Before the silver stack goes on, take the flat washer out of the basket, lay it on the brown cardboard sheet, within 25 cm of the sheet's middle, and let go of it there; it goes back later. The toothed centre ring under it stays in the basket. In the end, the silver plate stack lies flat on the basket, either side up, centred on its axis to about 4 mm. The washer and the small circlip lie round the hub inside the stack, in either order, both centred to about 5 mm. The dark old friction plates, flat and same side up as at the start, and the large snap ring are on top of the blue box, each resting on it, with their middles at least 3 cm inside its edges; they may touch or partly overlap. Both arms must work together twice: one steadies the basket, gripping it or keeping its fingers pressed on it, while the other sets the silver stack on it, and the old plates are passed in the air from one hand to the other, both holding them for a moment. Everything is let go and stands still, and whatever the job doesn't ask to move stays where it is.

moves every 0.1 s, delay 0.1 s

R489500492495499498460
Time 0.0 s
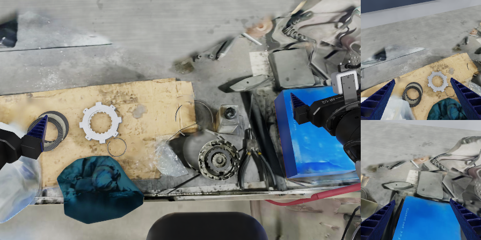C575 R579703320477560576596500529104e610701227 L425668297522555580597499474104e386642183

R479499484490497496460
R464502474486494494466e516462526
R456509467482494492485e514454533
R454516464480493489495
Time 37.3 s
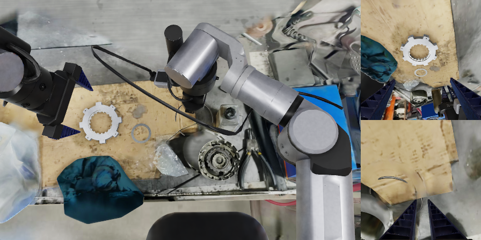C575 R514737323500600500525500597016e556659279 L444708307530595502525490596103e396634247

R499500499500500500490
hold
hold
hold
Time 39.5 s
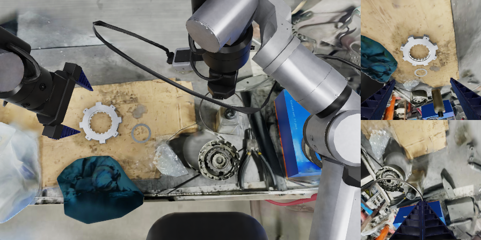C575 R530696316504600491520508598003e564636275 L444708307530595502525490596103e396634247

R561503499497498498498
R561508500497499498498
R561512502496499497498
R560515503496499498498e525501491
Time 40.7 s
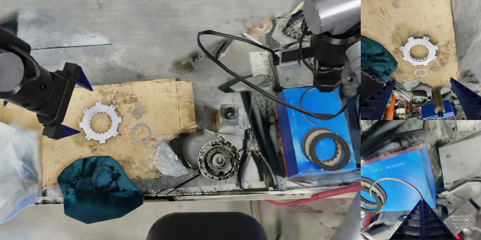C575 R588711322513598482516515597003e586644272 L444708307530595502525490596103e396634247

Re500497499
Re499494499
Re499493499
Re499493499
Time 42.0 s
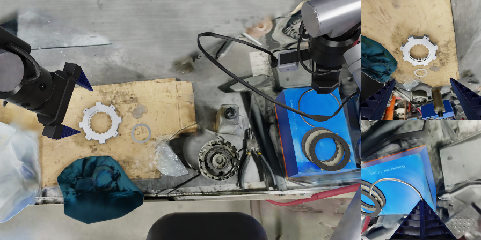C575 R587713322513598483517515597003e587646272 L444708307530595502525490596103e396634247

R500505499e504492497
R499504499501500500498e503490497
R503503500
R501504500
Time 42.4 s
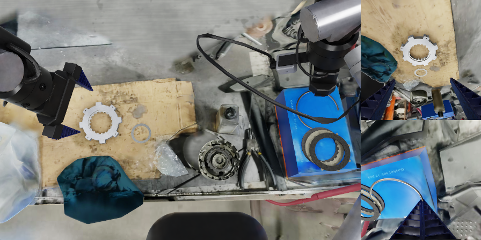C575 R587716321513598484517514598003e589645271 L444708307530595502525490596103e396634247

R500503500
R501504500
R500504500
R501505500
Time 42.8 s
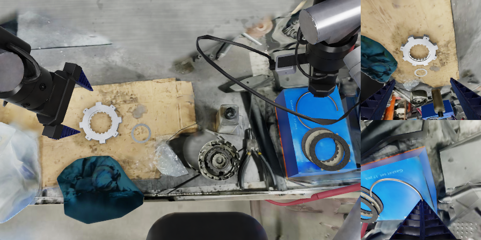C575 R587716321513598484517514598003e589645271 L444708307530595502525490596103e396634247

R500500500
R500500500
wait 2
R500500500500500500514
R500500500500500500507
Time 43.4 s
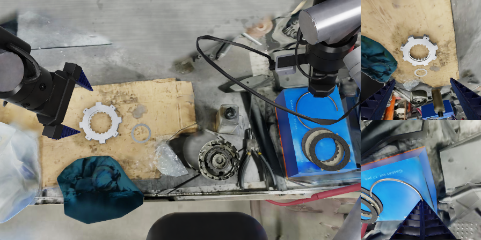C575 R587717321513598484517514598004e589645271 L444708307530595502525490596103e396634247

hold
hold
hold
hold
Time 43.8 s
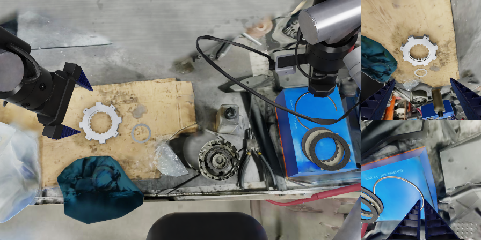C575 R587717321513598484517514598009e589644271 L444708307530595502525490596103e396634247

hold
R500492500
R500483500
R485480487502502508540
R470484475505504516540
R462490465507503521540
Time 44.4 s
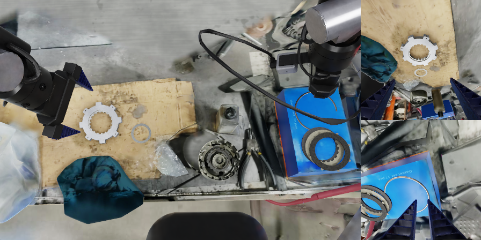C575 R583711318504599486520513597032e594642267 L444708307530595502525490596103e396634247

R456497459507503523540
R456501456507503523540
R455503456507503522534
R456506456507504522518
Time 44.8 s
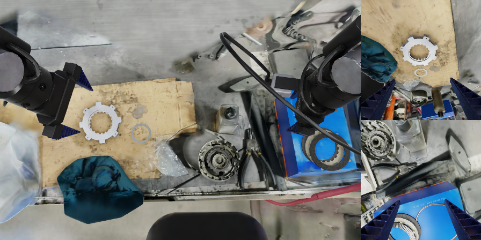C575 R564710304471596499523508597091e612639248 L444708307530595502525490596103e396634247

R456509455508504522506
R458515455508504522500 L503514501
R458520455508504522500 L507529501
R467527462506504520500 L510542499499501501500
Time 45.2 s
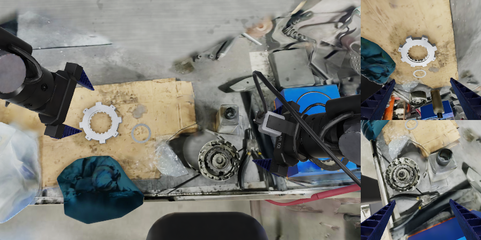C575 R545714288442580516528502596103e622637229 L445711308530595503525489596103e397635248

R474531468505503517500 L512546499
R487527480503503512500 L509537498
R495521488501502508500 L504526497
R499511497501501504500 L501512500
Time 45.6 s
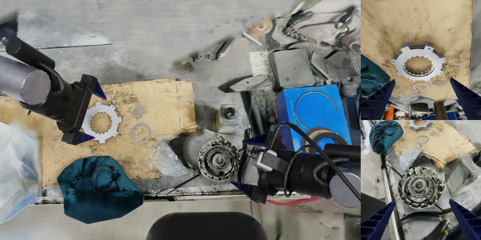C575 R536725279427563525532500595103e624638222 L449727308530595502526490596103e398640252

R499504497 L501504499
hold
hold
hold
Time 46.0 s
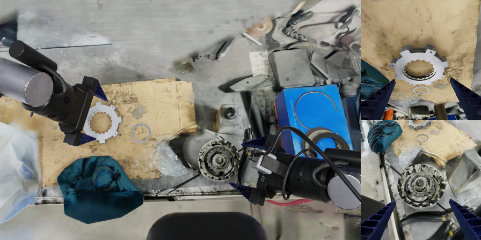C575 R536727278426563526533500594103e624640223 L449729308530596502526490596103e398641252

hold
R497503500500499500500 L500502499
R496507500 L499504499
R494511502500500501500 L499510498501500501500
R493514502 L498515498
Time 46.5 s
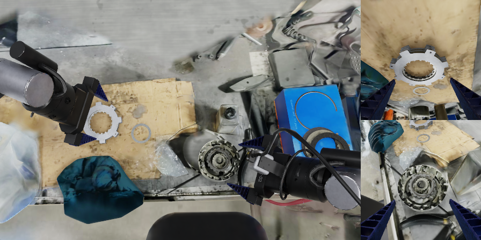C575 R534728278426562525532500595103e624641225 L449730308529596502526490596103e398641252

R493512502 L499514497
R493508502 L499512498
R494505503 L500512498
R495504502 L500513498
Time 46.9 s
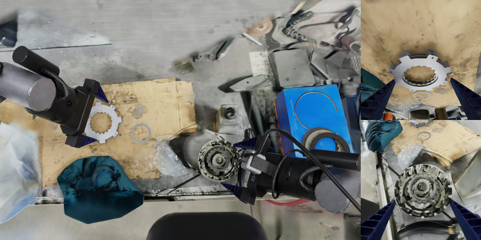C575 R531733279425562525532500595103e624645229 L449732308529596503526489596104e398642252

R500500500 L500500500
R500500500
L500500499
hold
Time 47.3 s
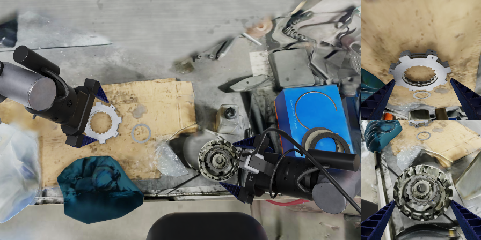C575 R530733279426562525532500595103e623645230 L449732308529596503526489596104e398642252

hold
hold
L499500498500500499500
L499498497
L499499497
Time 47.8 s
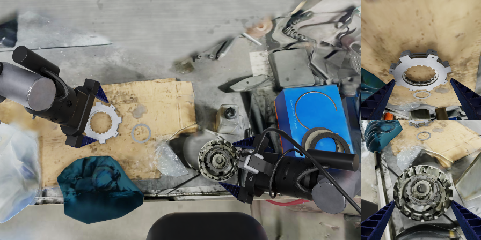C575 R530733279426562525532500595103e623645231 L448732307529596503526489596104e398642252

L500499497
hold
hold
hold
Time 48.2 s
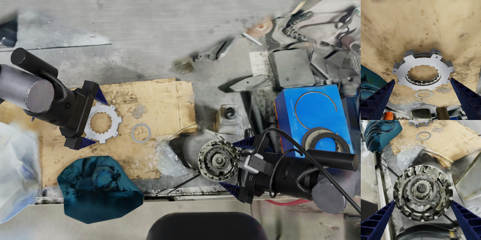C575 R530733279426562525532500595103e623645231 L448732306530595502526490596104e397641251

hold
R501501500500500500488 L500500501500500499500
R501502501500500500488 L500501502499499498500
R500502500500500500492 L500504502
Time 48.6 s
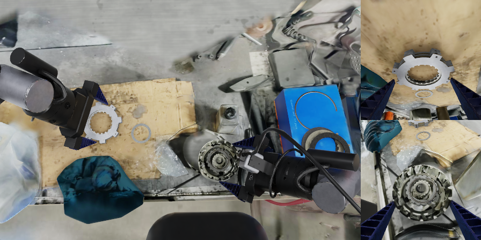C575 R530733280426562526532500595100e623645231 L448732307530595502525489596104e397642251

R501502500500500500492 L500506501
R501502499500500500492 L501506501
R501502499 L500506501
R501502499 L500507500
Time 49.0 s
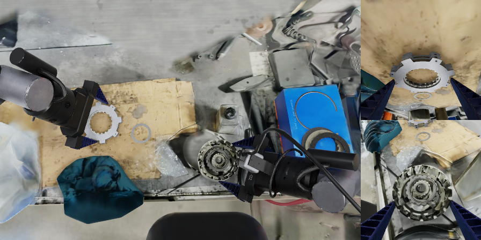C575 R530733280425561526533500595100e623645231 L449734307531595502525490596104e397643252

R501502499 L499507500
R501502499 L499504500500501500472
R501502499 L499502500500501500472
R501502499 L500501500500500500479
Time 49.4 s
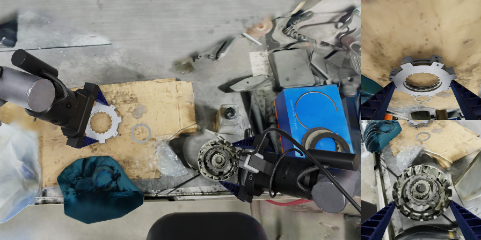C575 R530733280425561526533500595100e623645231 L448735307531595502525490596098e397643252

R501502499 L500501500500500500478
R501502499 L500501500500500500478
R501502499
R501502499
R501502499
R501502499
R501502499
R501502499
R501502499
R501502499
R501502499
R501502499
R501502499 L500496500
R501502499 L500492500
R501502499 L500486500
R501502499 L501481501
R501502499 L520480496500498500490
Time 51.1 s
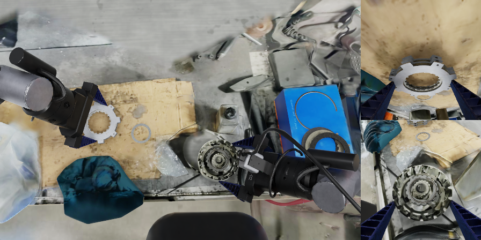C575 R530733280425561526533500595100e623645231 L448733307531595502525490596098e397642252

R501502499 L537481491499495500490
R501502499 L552484485499496499490
R501502499 L555488483499495499490
R501502499 L558491481499495499490
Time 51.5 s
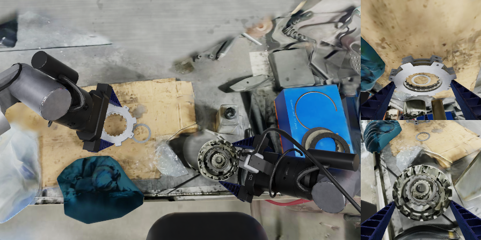C575 R530733280425561526533500595100e623645231 L465726301531595502515493599098e401637254

R501502499 L557492481499495500490
R501502499 L557493481498495500490
R501502499 L557493482498495499490
R501502499 L556494482499495499490
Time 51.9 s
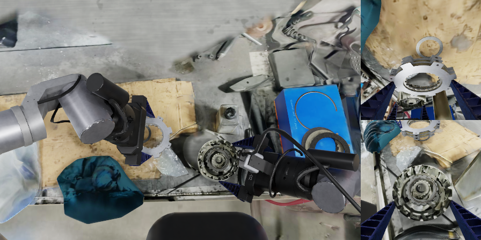C575 R530733280425561526533500595100e623645231 L486725294531595503506495600098e410633260

R501502499 L556495482499494500490
R501502499 L557496483498494500490
R501502499 L557497484499495500490
R501502499 L551498488500495499490
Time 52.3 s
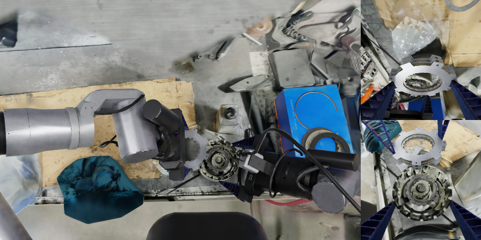C575 R530733280425561526533500595100e623645231 L508724286530595502496499600098e427629266

R501502499 L546499490500496499490
R501502499 L532501495500497499490
R501502499 L523501498500498499490
R501502499 L510500502e506505503
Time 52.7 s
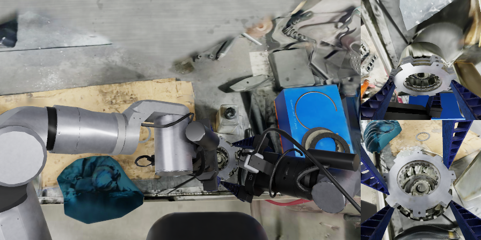C575 R530733280425561526533500595100e623645231 L524725281531595503490500600098e442627269

R501502499 L504498501e500504502
R501502499 L501498501
R501502499 L501497501
R501502499 L501498501
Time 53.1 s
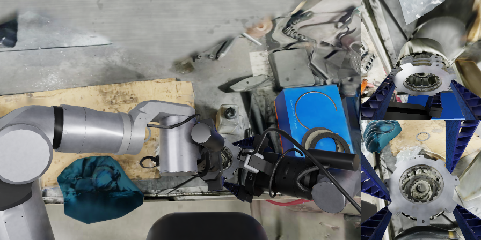C575 R530733280425561526533500595100e623645231 L526725281531595503490500599098e443628270

R501502499 L501498501
R501502499
R501502499
R501502499 L499501500
R501502499 L499504500
R501502499 L498506500
R501502499 L498507498
R501502499 L499507498
R501502499 L500506498e497509504
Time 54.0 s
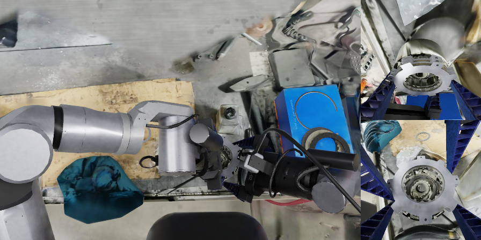C575 R530733280425561526533500595100e623645231 L526727282532595504489500599098e443629270

R501502499 L499505499e496510504
R501502499 L500502498
R501502499
R501502499
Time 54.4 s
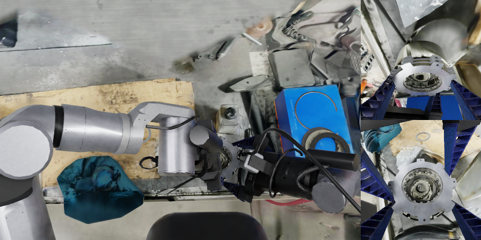C575 R530733280425561526533500595100e623645231 L526728281532595503489500599098e442631271

R501502499
R501502499
R501502499
R501502499
R501502499
R501502499 L500500499500500500514
R501502499 L500500499500500500507
R501502499 L500500500500500500505
R501502499
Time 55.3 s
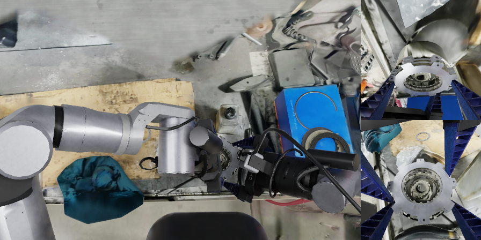C575 R530733280425561526533500595100e623645231 L526728281531595503489500599103e442631271

R501502499
R501502499
R501502499 L498495500
R501502499 L496489500
R501502499500500500514 L495483499
R501502499 L494480498
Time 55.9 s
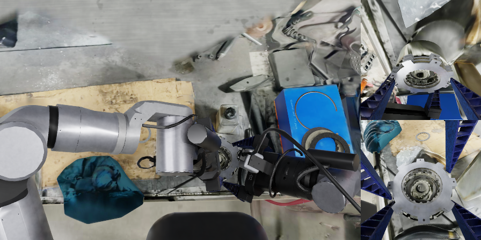C575 R530733280425561526533500595100e623645230 L524725281532595503489500599103e440630270

R507497498 L478480502500500502500
R511491497 L462481505500500504500
R509483499498500492500 L450484509500500505500
R503477498495500484500 L445485509499501505500e460500484
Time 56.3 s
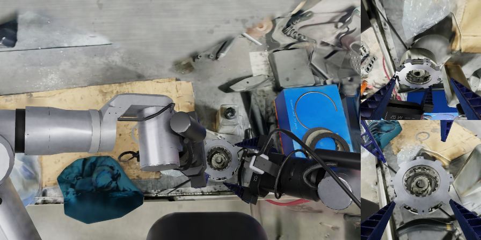C575 R533732279426562525533501594103e624644228 L513717283528596503489500599103e430627266

R501468501495499478500 L442487509499500505500
R503463504496500474500 L442489509499499505500
R484468510498505478463 L443489508498499506500
R463478512500510486463 L442490509498499506500
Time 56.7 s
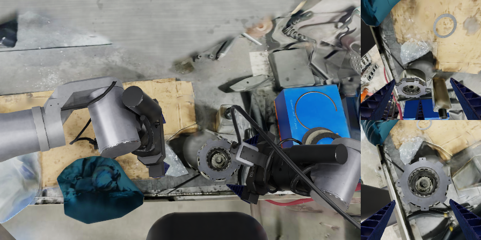C575 R533723278445581518535503594097e619640234 L489711288520598503490499600103e415626259

R448491508498513489476e450517580 L441490511499499505500
R441497509497514488495e428519585 L440491511499499505500
R437500511496515489500e412514574 L440491510499499506500
R441502512496514489500 L441491510499498506500
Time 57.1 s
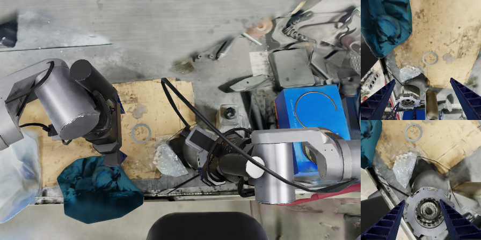C575 R510720283467592523556500583067e594644265 L462706294511599502491500600103e403627250

R445506514494515490500 L441491510499498505500
R447509515493516490500 L440492510499499505500
R449513519492516490500 L445493509499499505500
R450515521491516491500e420519498 L452494507499498505500
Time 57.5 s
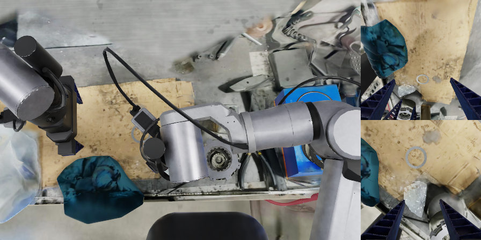C575 R490723288484597519571498570067e563646278 L441703298504600501491499600103e398628244

R461518523492516492500e433522492 L465497504499499503500
R469521523492515494500 L476499502499499502500
R485518520494511496500 L488500500
R496513515496507497500 L496501500
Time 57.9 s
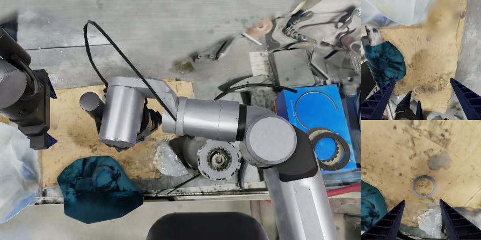C575 R475732298498600509584497554067e536654276 L428701300500600501490499599103e396629242

R501507508498503498500 L499501499
R500503501 L499501499
L499501499
R500501498
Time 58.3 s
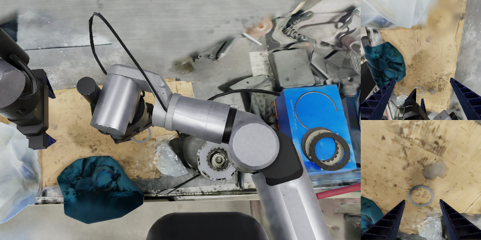C575 R475733301500600508586496551067e532656274 L428701300500600500490500599103e396629242

R500501498
R500501498
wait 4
R500502500
R500504499500500501500
R499505499
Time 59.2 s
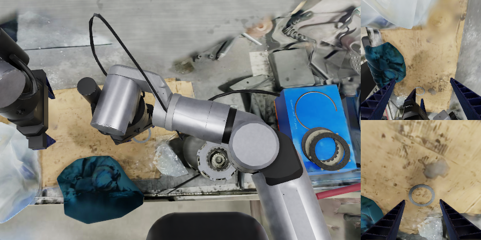C575 R475734300499600507586497552067e532656274 L428701300500600500489500599103e396629242

R500504501
R500504501
R500505501
R500504500
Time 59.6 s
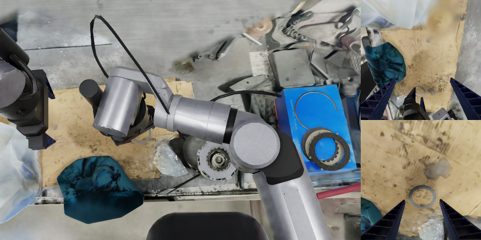C575 R475736300499600507586497552067e532657274 L428701300500600500489500599103e396629242

R500503500
R499504501
R499504501
R500504501
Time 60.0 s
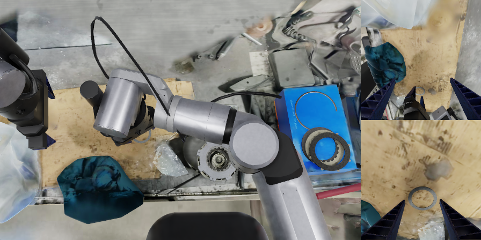C575 R475737300499600507586497552067e532658274 L428701300500600500489500599103e396629242

R500500500
hold
hold
hold
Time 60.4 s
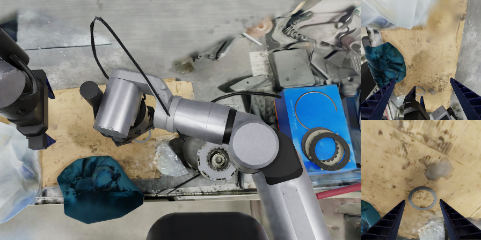C575 R475737300499600507585497552067e532658274 L428701300500600500489500599103e396629242

R500501500500500500481
R500501500500500500481
R500500500500500500489
R500500500500500500495
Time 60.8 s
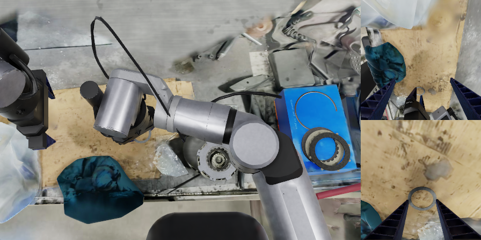C575 R475737300499600507586497552053e532657274 L428701300500600500489500599103e396629242

R500500500500500500495
R500500500500500500495
R500500500500500500505
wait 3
R500493500
R500485500
R513474497499500500500
R525469493
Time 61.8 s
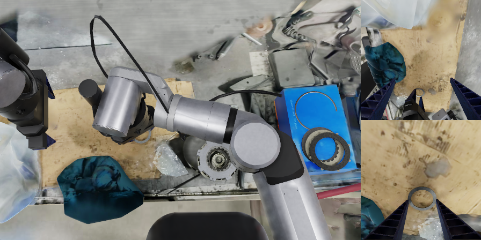C575 R476734299499600506586498552053e535656275 L428701300500600500489500599103e396629242

R540472488499500500500
R547476482
R553482482498499500500
R553486481
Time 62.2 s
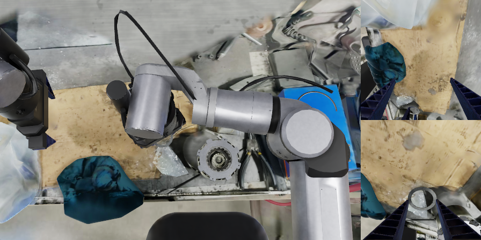C575 R493723293499600504586499551053e553649278 L428701300500600500489500599103e396629242

R555490481498499499500
R555491480
R549496483499500500500
R544500485
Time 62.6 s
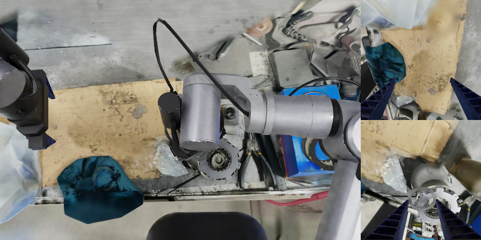C575 R515719285499600501586500551053e575647276 L428701300500600500489500599103e396629242

R529505490499499500500
R516508494
R507505498
R503501501
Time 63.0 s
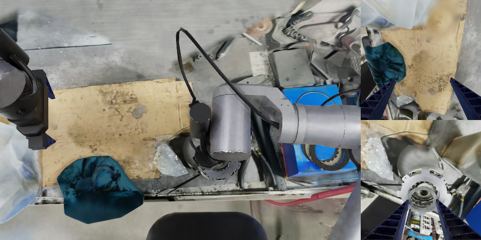C575 R525722280499600500586501552053e586647273 L428701300500600500489500599103e396629242

R500499502
hold
R501499502
R501499502
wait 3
R501502500
R501504500
R500504499
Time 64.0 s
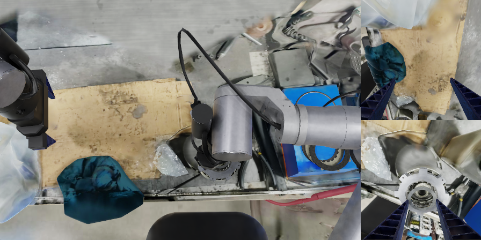C575 R526722281499600500586501552053e587647272 L428701300500600500489500599103e396629242

R500504499
R500505499
R500505499
R500504498
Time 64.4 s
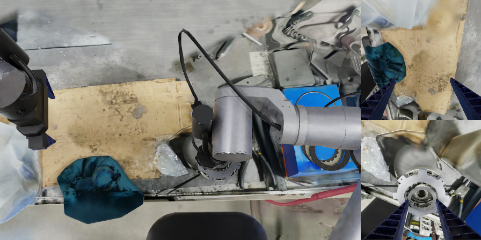C575 R526723281499600501586501552053e587648272 L428701300500600500489500599103e396629242

R500503498
R500502499
hold
hold
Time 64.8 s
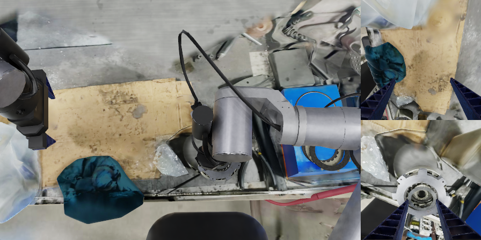C575 R526724281499600500586501552053e587648272 L428701300500600500489500599103e396629242

R499501499500500500514
R499501499500500500505
hold
hold
